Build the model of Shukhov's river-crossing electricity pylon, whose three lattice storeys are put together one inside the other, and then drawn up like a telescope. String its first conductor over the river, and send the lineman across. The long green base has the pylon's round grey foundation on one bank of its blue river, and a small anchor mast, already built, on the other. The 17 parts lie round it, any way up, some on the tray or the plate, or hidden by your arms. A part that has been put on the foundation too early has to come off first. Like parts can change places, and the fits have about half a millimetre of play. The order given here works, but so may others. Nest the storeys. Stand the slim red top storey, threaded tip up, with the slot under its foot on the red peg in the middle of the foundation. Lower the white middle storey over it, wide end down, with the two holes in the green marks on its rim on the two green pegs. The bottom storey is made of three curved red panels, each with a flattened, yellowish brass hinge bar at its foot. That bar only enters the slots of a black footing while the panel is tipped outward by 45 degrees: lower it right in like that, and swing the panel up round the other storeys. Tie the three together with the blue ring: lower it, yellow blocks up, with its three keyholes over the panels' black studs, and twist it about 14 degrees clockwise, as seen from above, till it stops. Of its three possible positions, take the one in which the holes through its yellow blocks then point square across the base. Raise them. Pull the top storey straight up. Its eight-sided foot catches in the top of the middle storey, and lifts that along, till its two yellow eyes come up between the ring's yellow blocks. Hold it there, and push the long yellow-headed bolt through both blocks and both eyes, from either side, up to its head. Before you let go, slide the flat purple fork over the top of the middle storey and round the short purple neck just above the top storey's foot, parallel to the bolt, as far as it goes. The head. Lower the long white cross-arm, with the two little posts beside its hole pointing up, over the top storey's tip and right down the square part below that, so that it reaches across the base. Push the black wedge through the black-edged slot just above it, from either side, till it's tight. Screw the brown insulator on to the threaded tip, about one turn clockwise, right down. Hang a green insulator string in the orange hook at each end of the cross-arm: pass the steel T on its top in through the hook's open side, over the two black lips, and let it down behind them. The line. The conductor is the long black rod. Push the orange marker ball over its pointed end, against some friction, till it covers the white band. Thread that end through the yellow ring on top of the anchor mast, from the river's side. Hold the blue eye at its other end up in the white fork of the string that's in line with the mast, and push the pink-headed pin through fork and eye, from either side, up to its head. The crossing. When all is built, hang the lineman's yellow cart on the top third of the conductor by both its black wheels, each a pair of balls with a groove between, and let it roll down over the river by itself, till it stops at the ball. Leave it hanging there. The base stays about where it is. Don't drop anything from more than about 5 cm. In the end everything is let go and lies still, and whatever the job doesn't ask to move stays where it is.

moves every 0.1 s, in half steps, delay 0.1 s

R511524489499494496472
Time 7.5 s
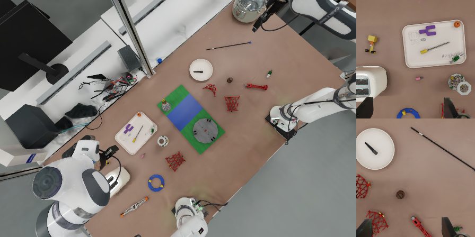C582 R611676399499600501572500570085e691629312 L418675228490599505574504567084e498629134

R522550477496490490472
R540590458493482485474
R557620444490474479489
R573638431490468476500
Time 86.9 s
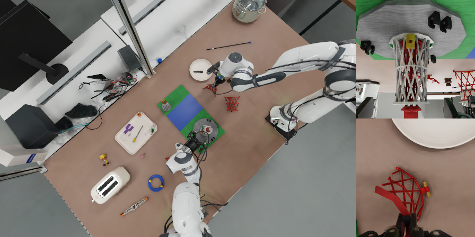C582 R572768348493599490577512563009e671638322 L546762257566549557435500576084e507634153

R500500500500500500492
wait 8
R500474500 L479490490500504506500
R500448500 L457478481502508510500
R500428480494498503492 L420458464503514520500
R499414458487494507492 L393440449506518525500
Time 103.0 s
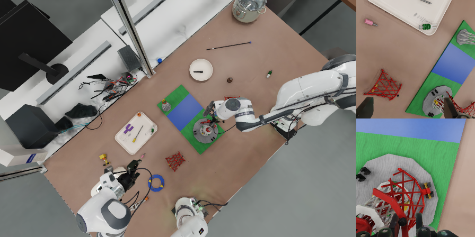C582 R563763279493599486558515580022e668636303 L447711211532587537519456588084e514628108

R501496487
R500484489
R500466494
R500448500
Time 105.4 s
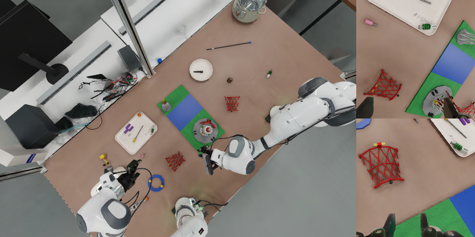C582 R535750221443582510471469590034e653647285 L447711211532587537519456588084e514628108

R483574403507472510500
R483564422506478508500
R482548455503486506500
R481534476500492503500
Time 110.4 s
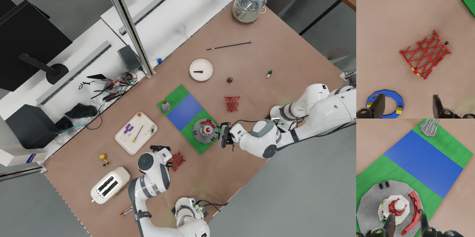C582 R566731270465587534521472594034e691628290 L481741207505598480598491481060e512627118

R580442633490538490500 L551576479483608526500
R580444633490538490500 L545568482485600524500
R577448630490538490500 L539564482486592523500
R575450629489538489500 L525550485488576519500
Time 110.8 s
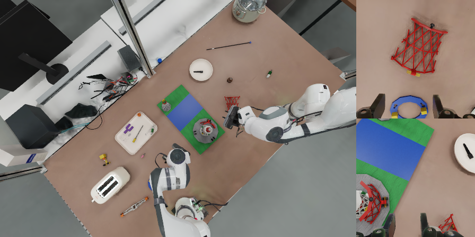C582 R579724293478590539543473586034e705626290 L491752205482596477578499437060e514627119

R574452628487538490500 L515540487489562514500
R571456628487538490500 L500524492493542510500
R571460628486538492500 L489514495494526506500
R570462629486538492500 L483506497496516504500
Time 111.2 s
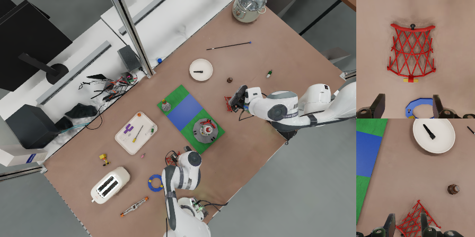C582 R592719316493591540562472574034e713627290 L495756204472594479561500421060e515627119

R568464628486538492500 L480504497496510504500
R567466629486538492500 L480504497496508504500
R564468629486538492500 L480504497497508503500
R560468628486538492500 L484504496497506503500
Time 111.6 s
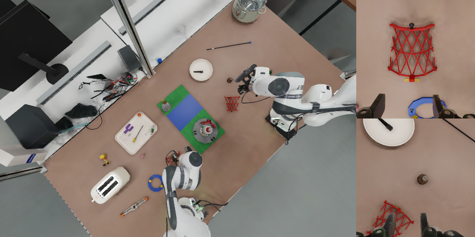C582 R606716338508593537577471557034e716627290 L494756204471593479559500419060e515627119

R553466629484540493500 L489504497
R543466620486536495500 L490502499
R533470613486532495500 L494502500
R514478592486524495500
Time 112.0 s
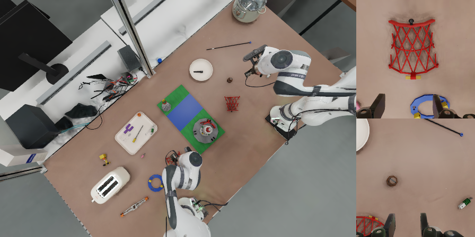C582 R620712358519593531588470538034e715627290 L493757204469593479557500418060e515627120

R500484575489518495500
R479488547490508496500
R466492526491500497500
R461492512492494500500
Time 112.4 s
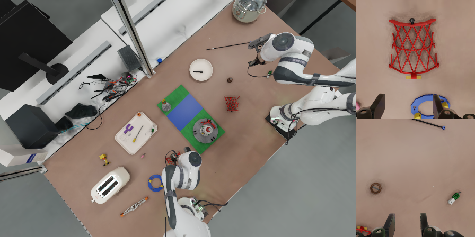C582 R625711366524593527590469529034e713626292 L493757204470593479557500418060e515627120

R462490505493494502500
R465490505493494502500
R465488505493494502500
R466490503493494502500
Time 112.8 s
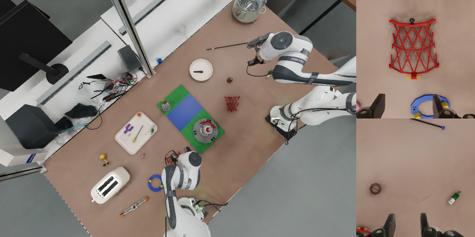C582 R624711367524594526590469530034e711626293 L493757204470593479557500418060e515627120

R470490505494494500500
R480492503
R490494502
hold
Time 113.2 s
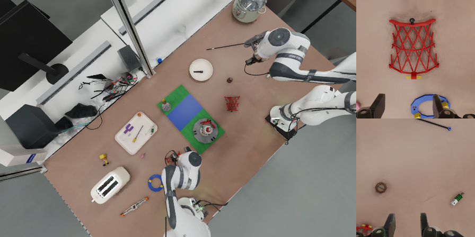C582 R620711368524594524589469533034e708626295 L493757204470593479557500418060e515627120

R503498497
R506498497
R506500497
R506500497
R506500497
R506500497
R506500497
R506500497
R506500497
R506500497
R506500497
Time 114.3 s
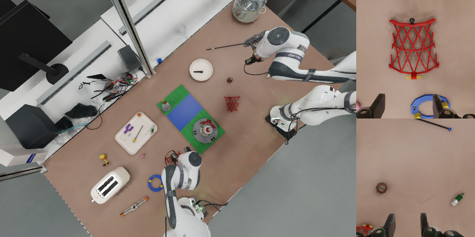C582 R620710368524594524589469533034e708626295 L493757204470593479557500418060e515627120

R506502497
hold
hold
hold
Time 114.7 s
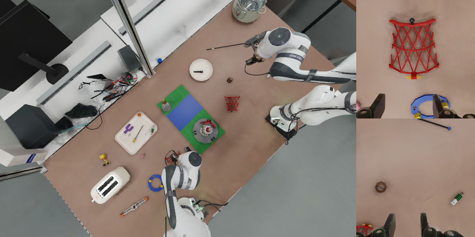C582 R621710367524594524589469533034e708626294 L493757204470593479557500418060e515627120

R496500501
R494500503
R494500503
R494500503 L493522493
R494500503 L484546488
R496500501 L474572478
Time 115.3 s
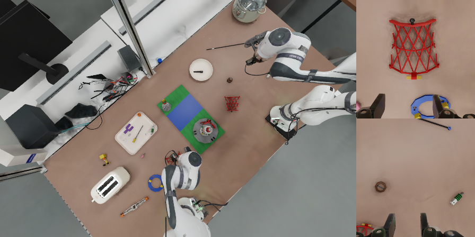C582 R621710367524594524589469533034e708626294 L492758204470593479557500418060e515627121

R497500503 L468590472
L477572478
L478572479
L479566482501496499500
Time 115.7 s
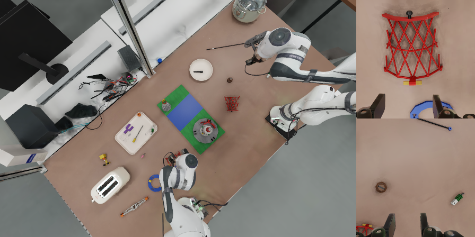C582 R620710367523594524589470533034e708626294 L489769200470593479557500418060e513627126

L479558485
L480556483
L481550485
L484544488
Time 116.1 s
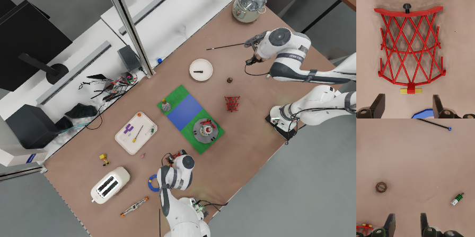C582 R620710367523594524589470533034e708626294 L486777198470593480557501418060e510628131

L487536490
L489530492
L490526493
L490526493
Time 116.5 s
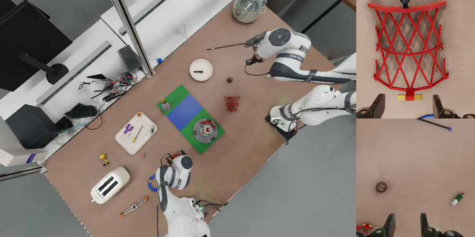C582 R620710367523594524589470533034e708626294 L485781197470593480557500418060e509628135

L491520494
L493522493
L493522493
L491520494
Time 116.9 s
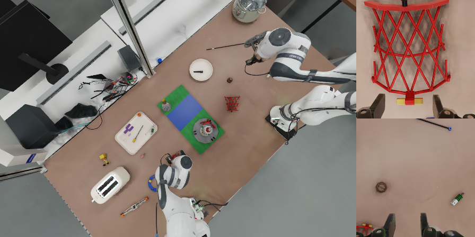C582 R620710367523594524589470533034e708626294 L484783197470593480557500418060e507629137

L494516494
L494512494
L494508497
L494506497
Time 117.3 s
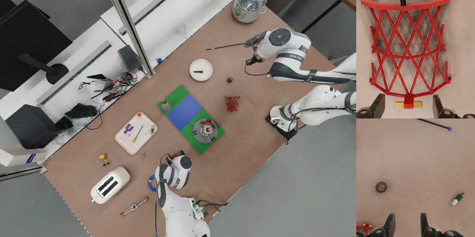C582 R620710367523594524589470533034e708626294 L484784197471593480557500418060e507629138

L494506497
L494506497
L497506497
L501504499
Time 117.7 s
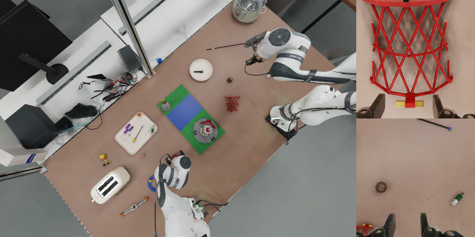C582 R620710367523594524589469533034e708626294 L483785196470593480558501419060e506629139

hold
hold
hold
hold
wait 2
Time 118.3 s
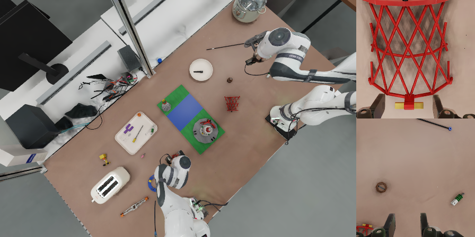C582 R620710367523594524589470533034e708626294 L483785196471593479558500419060e506630139

hold
hold
hold
hold
L497498500499500501460
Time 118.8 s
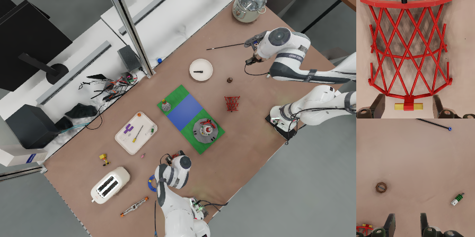C582 R620710367523594524589470533034e708626294 L483785196471593480558501419060e506630139

L497498500499500501460
L497498500499500501460
L497498500499500501460
L499498499499500501466
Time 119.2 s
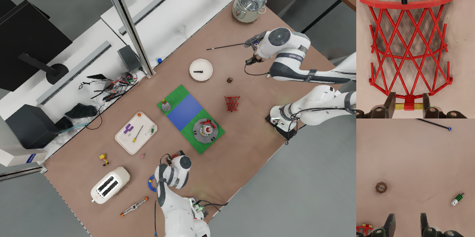C582 R620710367523594524589470533034e708626294 L483785196470593480558501419034e506630139

L499498499499500501466
L499498499499500501466
hold
hold
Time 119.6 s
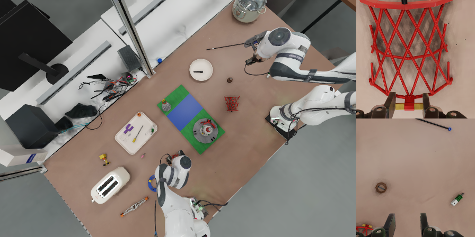C582 R620710368523594524589469533034e708626294 L483785196470593479558501419034e506630139

hold
hold
hold
hold
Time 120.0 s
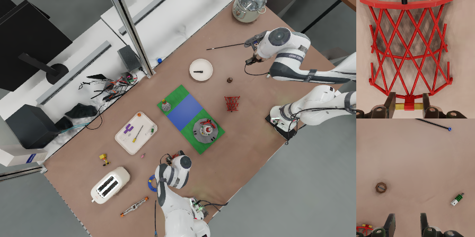C582 R620710368523594524589469533034e708626295 L483785196470593479558500419034e507629139

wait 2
R479498482494506503500 L500472500
R457498464487510504500 L500444500
R421496432478518509500 L503420514505502489490
R391496403468522510500 L506400528512506479490
R368494383462526510500 L509396556526512459490
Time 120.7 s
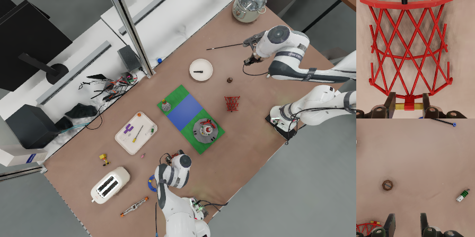C582 R613709362520596517592475530034e704626297 L483779199473594479558499419034e508628134

R357494375458528509500 L508400575536516443490
R352494374455530509500 L510408590544518431490
R352492376453530511500 L510414605548520427490
R354490378453530511500 L512416617551520424490
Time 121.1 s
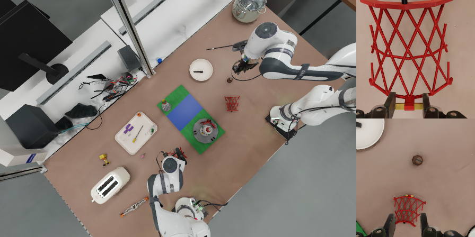C582 R593709345515599495597487521034e693627302 L485765210504600497552496415034e509627123

R355488376456528511500 L513416627554520421490
R358486373456528511500 L513412633553522417490
R358484371456528511500 L509412643552522414490
R358482371453528511500 L501422643550520420490
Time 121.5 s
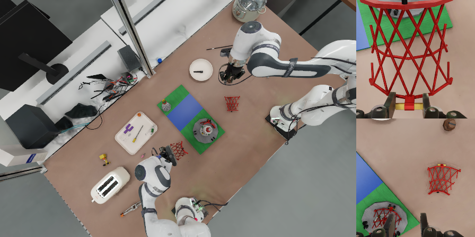C582 R575708331507597476599496511034e682630306 L489752224541589518543498410034e504627123

R357480372453528511500 L492434643548518427490
R354482375455530512500 L488456622539514443490
R351482375455530512500 L485470605533512454490
R351482375455530512500 L483486572522506471490
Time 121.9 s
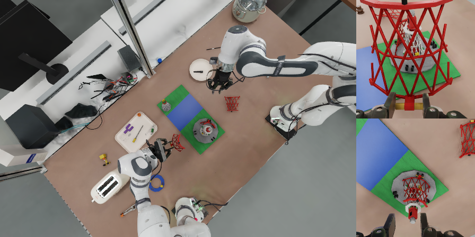C582 R553707312495589454600503496034e671635310 L491740242574561528533503406034e498631140

R352480374455530512500 L481492548517502483490
R351478375455530512500 L482494530513498493490
R354478375455530512500 L485492521511496494490
R354476375455528512500 L486492517510494496490
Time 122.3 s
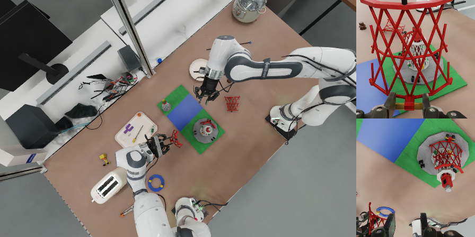C582 R532706295482577439598508480034e661641311 L491740246578556527531504405034e496633148

R355476376455528512500 L488492516510494496490
R365476386458526512500 L487496510508496497490
R375476396461526509500 L492500506506498497490
R398476415466522506500 L497504503
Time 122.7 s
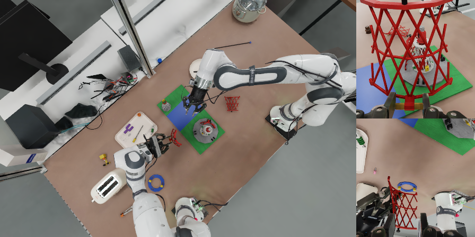C582 R513705280469563429594509467034e653647311 L489738248579553532533507406034e495634148

R417476431470518505500 L501506504
R446476453477512503500 L503506503
R466476469483508503500 L503502503
R480476481487506502500
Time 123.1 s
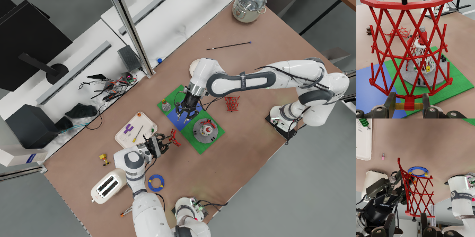C582 R505705273463556426592508461034e648652310 L489739248579552532533507406034e495634148

R488476483490504502500
R490478482492504500500
R493480482492504500500
R493486485492504500500
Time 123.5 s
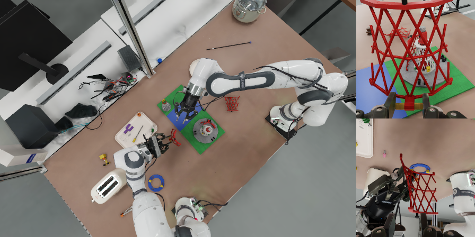C582 R504703272462555425591508460034e647652310 L489739248579552532533508406034e495634148

R494492489
R497498494
hold
hold
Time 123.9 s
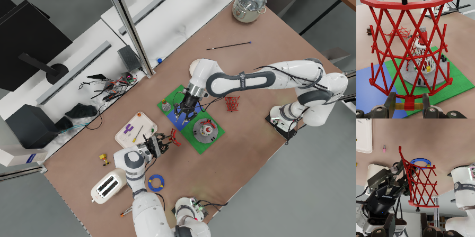C582 R503702271461553424591507458034e647653310 L489739248579552532533508406034e495634148

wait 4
R494514483
R487528468
R478540454
R475544448
R475538457503500500500
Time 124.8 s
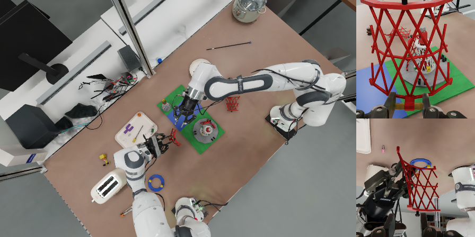C582 R501706265461553424591507458034e645654309 L489739248579552532533508406034e495634148

R475528465
R480520475
R481514482
R486512489
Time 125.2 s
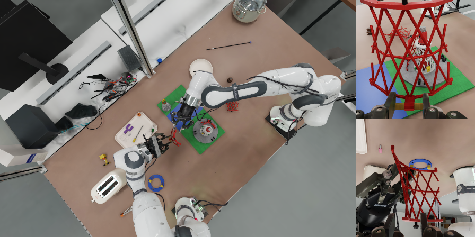C582 R498711260461552424590507458034e642657307 L489739248579552532533508406034e495634148

R487510490
R487512490
R489512489
R489512489
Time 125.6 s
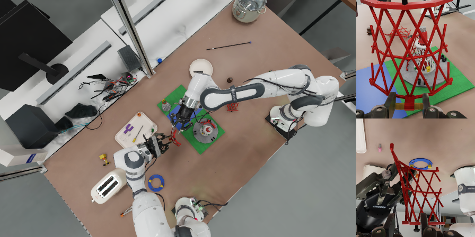C582 R497712258461552424590507458034e641659306 L489739248579552532533507406034e495634148

R490512490
R491508494
R493506499
R496504501
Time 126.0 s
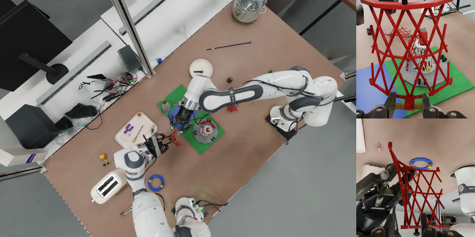C582 R496713256461552424590506458034e640660306 L489739248579552532533507406034e495634148

R497504503
R497504503
R497504503
R497504503
R499504501
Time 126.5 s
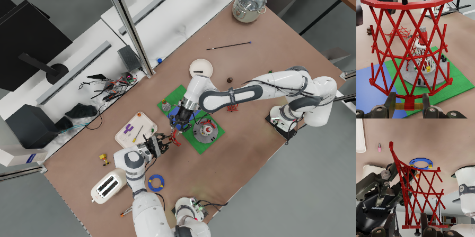C582 R496713256461553425590507458034e640660306 L489739248579552532533507406034e495634148

hold
hold
hold
hold
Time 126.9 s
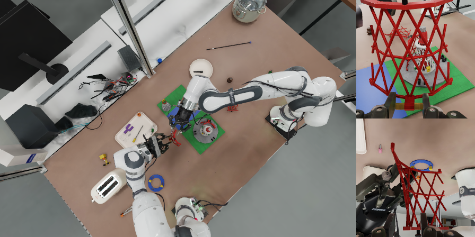C582 R495713256461553425590507458034e640660305 L489739248579552532533507406034e495634148

R501500501500500500467
R501500501500500500467
R501500501500500500469
R501500501500500500484
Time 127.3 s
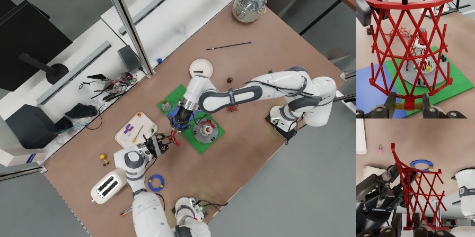C582 R495713256461553425590507458009e640661305 L489739248579553532533507406034e495634148

R501500501500500500491
R501500501500500500491
R501500501500500500491
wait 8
L500500500500500500520
L500500500500500500520
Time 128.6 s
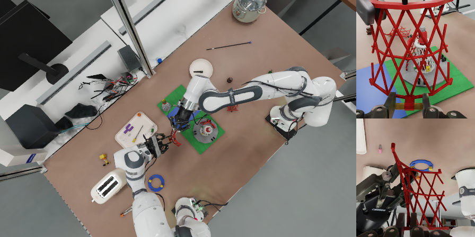C582 R495713256461553425590507458009e640661305 L489739248579553532533507406034e495634148

L500500500500500500520
L500500500500500500515
L486490495
R501498496 L472480489
